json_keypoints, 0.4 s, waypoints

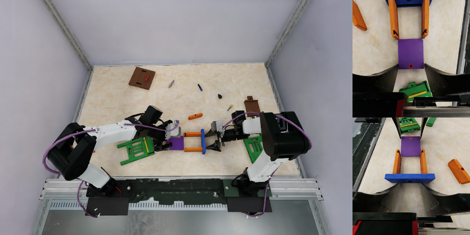R 216 -146 19, -2 94 -34, 100 1 -3, 60. L 215 45 36, 0 -66 -75, -100 0 -1, 77. Camera -108 -19 862, 48 3 -88, 0 -100 -3
{"right": {"points": [218.6, -258.7, 59.8, 176.4, -146.1, 20.5, 256.5, -145.4, 18.1]}, "left": {"points": [214.3, 124.5, 126.2, 166.1, 45.4, 35.8, 263.3, 45.1, 36.4]}}

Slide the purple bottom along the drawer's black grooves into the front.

{"right": {"points": [218.3, -247.8, 61.4, 177.0, -135.2, 21.0, 257.4, -134.8, 19.9]}, "left": {"points": [214.3, 124.5, 126.2, 172.0, 45.3, 35.8, 257.3, 45.2, 36.4]}}
